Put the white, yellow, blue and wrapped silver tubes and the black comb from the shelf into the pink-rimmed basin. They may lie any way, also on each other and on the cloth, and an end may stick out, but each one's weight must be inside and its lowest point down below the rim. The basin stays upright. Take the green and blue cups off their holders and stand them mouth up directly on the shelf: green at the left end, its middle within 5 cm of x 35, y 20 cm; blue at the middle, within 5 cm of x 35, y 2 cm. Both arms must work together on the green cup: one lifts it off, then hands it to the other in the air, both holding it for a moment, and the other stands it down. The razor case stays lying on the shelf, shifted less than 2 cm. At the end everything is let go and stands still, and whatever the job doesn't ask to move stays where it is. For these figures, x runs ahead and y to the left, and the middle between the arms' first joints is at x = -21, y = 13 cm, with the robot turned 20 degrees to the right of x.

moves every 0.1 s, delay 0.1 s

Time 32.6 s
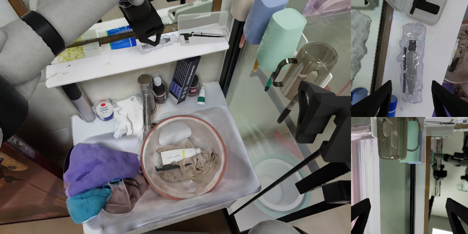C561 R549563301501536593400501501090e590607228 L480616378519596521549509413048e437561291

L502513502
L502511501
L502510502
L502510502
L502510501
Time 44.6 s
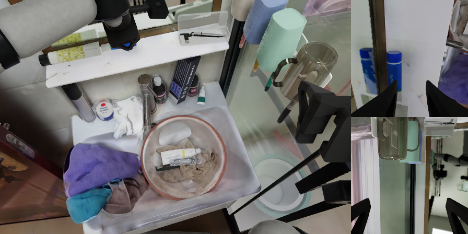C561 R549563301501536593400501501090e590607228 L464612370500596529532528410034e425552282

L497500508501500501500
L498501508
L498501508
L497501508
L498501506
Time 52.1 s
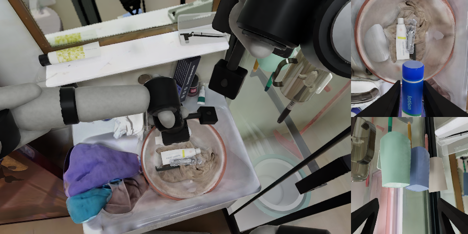C561 R533568335538570560416500554070e581555248 L498660324514599504517502401027e425579292

R498497505500504499500 L508525489
R497497505500505500500 L508530491499501499490
R502503508498507501500 L509536488497501499490
R502503506498506500500e487479496 L505527490497501500490
R503504506498506500500e485475493 L507525494
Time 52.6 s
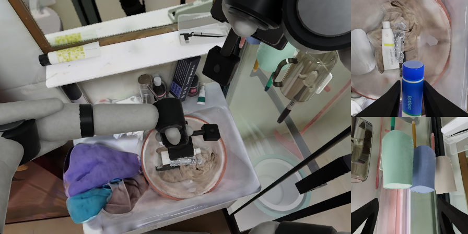C561 R534569338544572554422501562070e577547248 L501675319515599500516498401027e429589293

R501499505500506499500 L507530495499501499490
R501498505500506499500 L506537492
R503502505499505500500 L503527491
R505503505499506501500e484481495 L505525493
R507504506499507501500e480477493 L505530497
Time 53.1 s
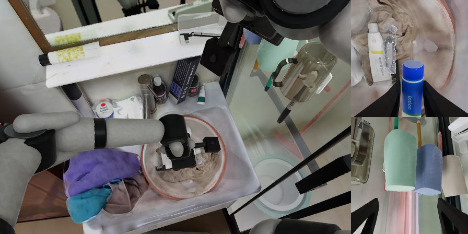C561 R536571341549573548428502570070e571540247 L504689317515599499515496401027e432599293

R505500505500507499500 L503538495499501499490
R500498503500504499500 L503528492
R504501504500506500500e483486498 L503526495e505520496
R508503505500507500500e480483497 L504530498e508523495
R507501505500507499500 L502537495
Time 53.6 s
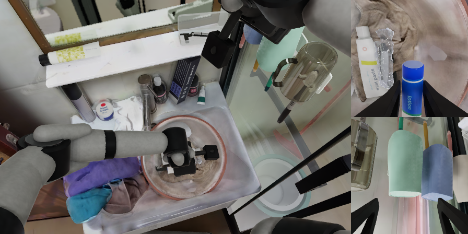C561 R539573343553574540437503578070e564533247 L504704317516599500514498401026e436607292

R503499504500505499500 L501527494
R505500504500505500500 L503521495
R505502503499505500500e486491500 L503519497
R506504503499505500500e485491500 L501519497
R503501503500503500500 L501516495
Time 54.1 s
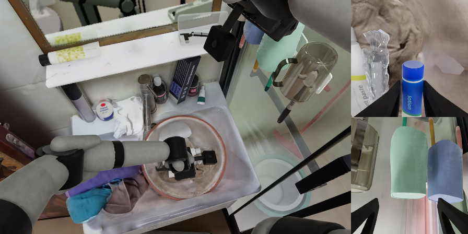C561 R542574344557575534444505583070e558529247 L505717317516599500515497401026e440615290

R500496503501502500500 L501512496
R501497503 L502509497
R502500502501502500500 L502508497
R502500501 L501507497
R502500501500502500500 L501507497
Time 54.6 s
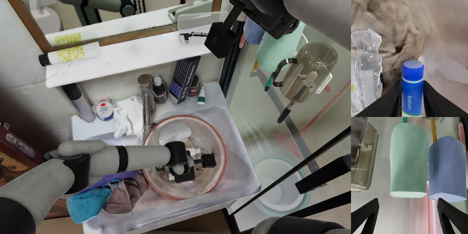C561 R543574345558574533446504584070e555527248 L505722316516599499515497401026e442618289

R502501501e493496500 L501507497
R502501502500502500500e493497501 L500507497
R502500501 L500504497
R500498501 L500502497
R500498501 L501501497
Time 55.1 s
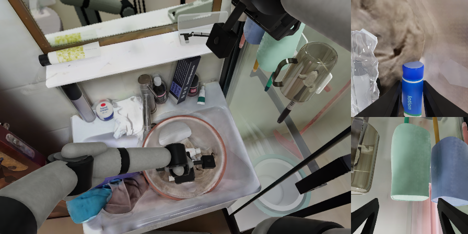C561 R544575346559574531448506585070e554527248 L505725316516599499515497401026e443619288

R500498501 L501501498
R500498501 L501500498
R499498501 L500500498
R499498501 L500500498
L500500498
L500500498
L500500498
hold
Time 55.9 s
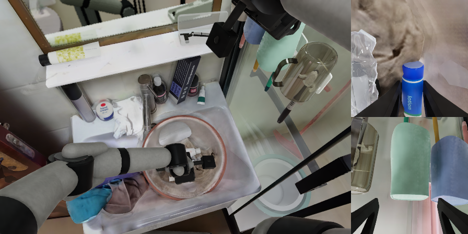C561 R544575346559574531449505586070e554527248 L505725316516599499515496401026e443619288

hold
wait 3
L500500499500500500514
L500500499500500500513
L498488500500500500512
L497476501
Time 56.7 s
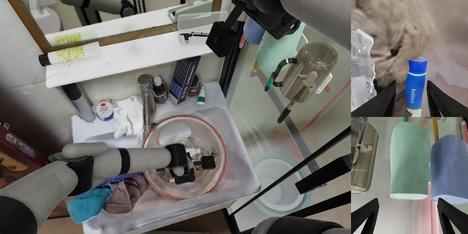C561 R544575346559574531449505586070e554527248 L505725315517599498514496401037e442618289

L493459502
L488450503
L487445503
L487443504
L484442505502498502500
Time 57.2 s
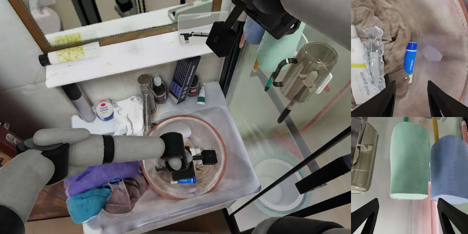C561 R544575346559574531449505586070e554527248 L503703314518598497512495401038e433607291

L482443505502498502500e474473498
L479445506502497502500e473474495
L476447505502497502500
L471448506503497503500
L470447510504497503500
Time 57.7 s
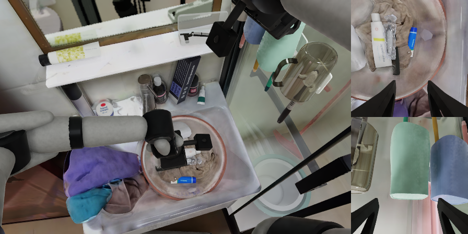C561 R544575346559574531449505586070e554527248 L495676315516599500515497401038e421592290

L466449511505497503500
L465451510504497503500
L462453510504496503500
L461454512504496503500
L459455513505496503500
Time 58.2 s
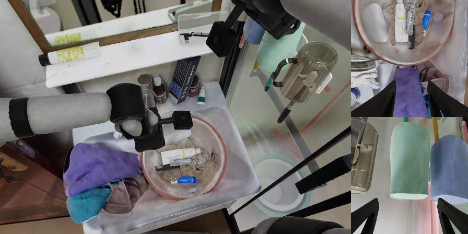C561 R544575346559574531449505586070e554527248 L480652320512599507519505402038e409573282

L458456516506496503500
L459455516507496503500
L460455515507496503500
L460457515506496503500
L459457516506496503500
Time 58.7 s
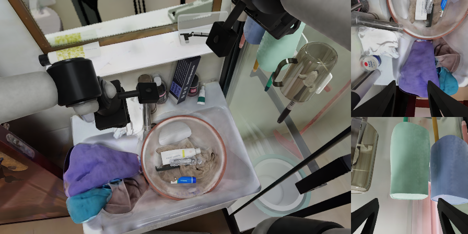C561 R544575346559574531449505586070e554527248 L460632327507598516525514404038e401556267

L458462520506496503500
L455465525506496503500
L460475525505496502500
L467482523504497502500
L471486522503498502500
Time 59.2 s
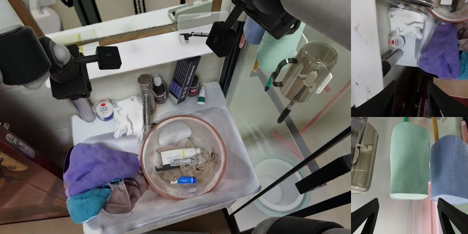C561 R544575346559574531449505586070e554527248 L441616338502597525529523407038e399549256

L482491514
L482493516502498501500
L479493522
L473493527502498501500
L483496518
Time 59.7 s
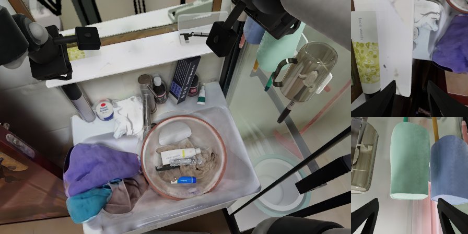C561 R544575346559574531449505586070e554527248 L430612348499596528531526409038e399549256

L491497514502500500500
L490497515
L487497515502499501500
L490498512
L495498510
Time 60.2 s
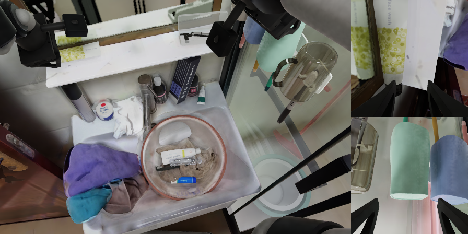C561 R544575346559574531449505586070e554527248 L423611355498595530531529410038e399550258

L495497509e498506505
L495498507e497506504
L494500506501499500500
L494501505
L493499507
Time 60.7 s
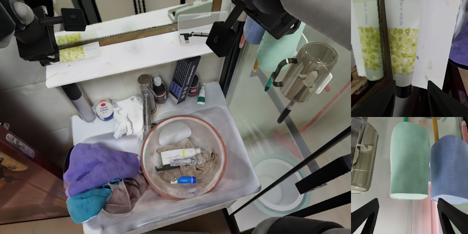C561 R544575346559574531449505586070e554527248 L422610359498595530531529409038e399552260

L495498505
L498498503
L501499502
L501499502
L501498502
L500498502
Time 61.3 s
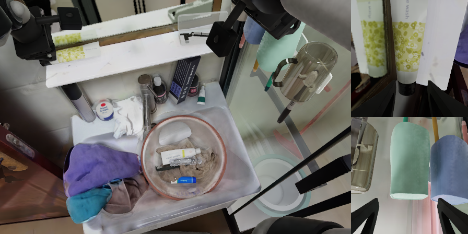C561 R544575346559574531449505586070e554527248 L420610360498595531532530410038e399552261

hold
hold
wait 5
R506507503500501501500 L499508502500500501516
R510512506 L498514504499500501516
R512515506 L498517505499500501509
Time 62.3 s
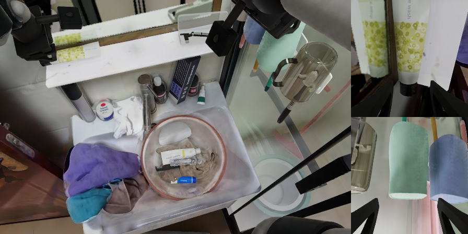C561 R544575347559574532449504586070e554527248 L420611360498595530532530410048e399553261

R512517505499502500500 L498514505
R510515504 L499511504500501502500
R509513503 L499509503
R508512502 L500508502
R507511502 L499508502
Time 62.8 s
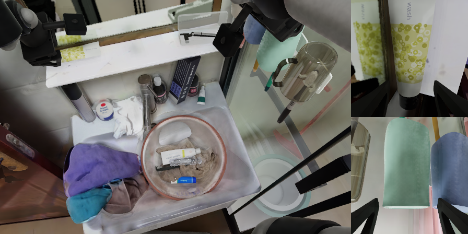C561 R548579349559574532450503587070e555528250 L419616362497595530530529409053e399555264

R506511502e508507504 L498508502
R506511501e509507504 L498507502
R506511501499501501500 L499507502500500502500
R506511500 L499505501
R505510500 L500503500
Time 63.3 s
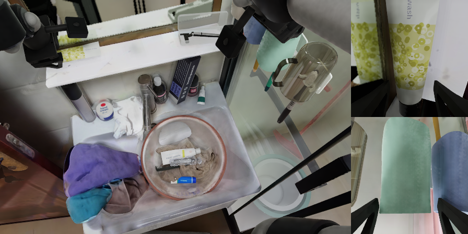C561 R549580350559574532450502587069e557529251 L419619363496595529530529409053e399556265

R504510500 L498501500
R504510500 L498501500
R504510500 L498501500
R504510500 L498501500
R504510500 L498501500
R504510500
R504510500
R504510500
